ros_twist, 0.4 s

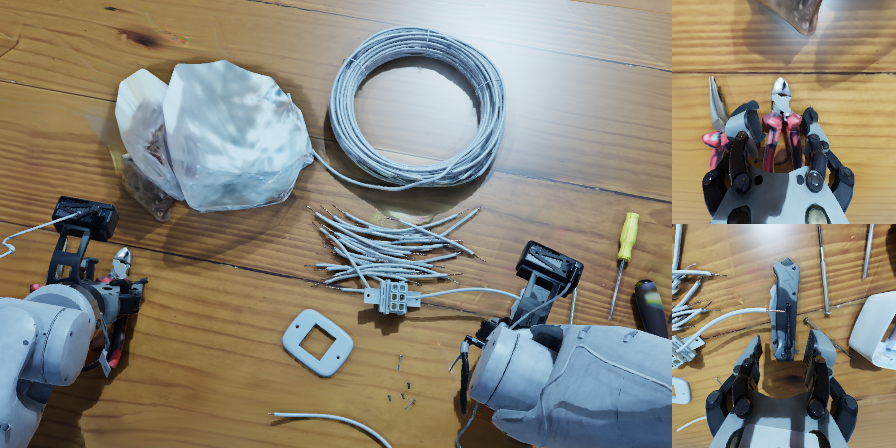R 432 -173 26, 41 -12 -90, -28 -96 0, 60. L 420 347 16, 50 0 -87, 0 -100 0, 54. Camera 188 19 1029, 33 6 -94, 16 -99 0

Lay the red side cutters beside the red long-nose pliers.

right_twist: {linear: {x: 0.000, y: 0.001, z: -0.022}, angular: {x: 0.00, y: 0.00, z: 0.00}}
right_gripper: {position: 0.059}
left_twist: {linear: {x: 0.001, y: 0.000, z: -0.009}, angular: {x: 0.00, y: 0.00, z: 0.00}}
left_gripper: {position: 0.013}
